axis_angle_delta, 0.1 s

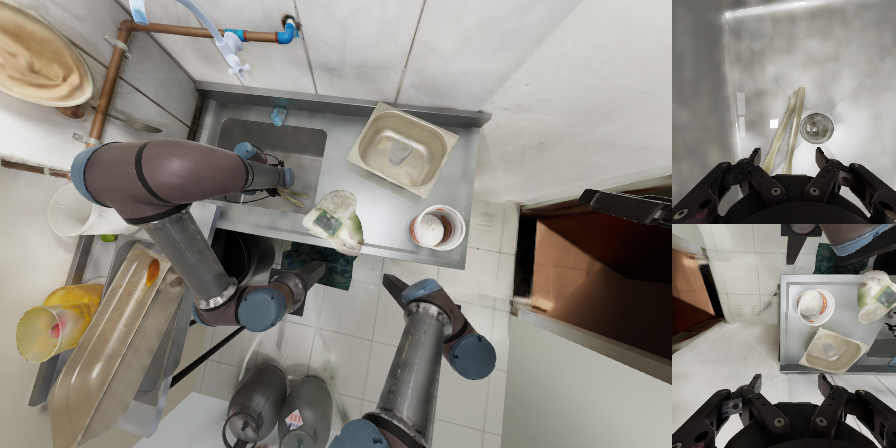R 378 -341 438, 49 0 -87, -1 100 0, 88. L 467 485 -192, -15 -17 -97, 99 -1 -15, 88. Camera 229 70 773, 9 9 -99, 17 -98 -7

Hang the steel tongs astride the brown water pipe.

left position: -0.1 0.1 -0.4; rotation: -0.74 0.03 -0.67 0.5
